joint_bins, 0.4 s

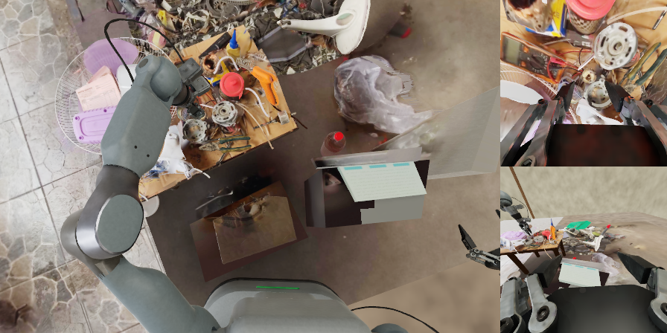R joints -126 54 120 121 66 -33 -55, 303 -450 261, 89 36 -27, 38 -93 1, 101. L joints 116 63 -54 -63 -84 40 54, 626 283 86, 12 -13 -98, -75 -66 -1, 55. Camera 278 107 1055, 17 0 -99, 2 -100 0

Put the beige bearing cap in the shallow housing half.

128 128 128 128 128 128 128 255 118 154 175 113 25 137 71 138
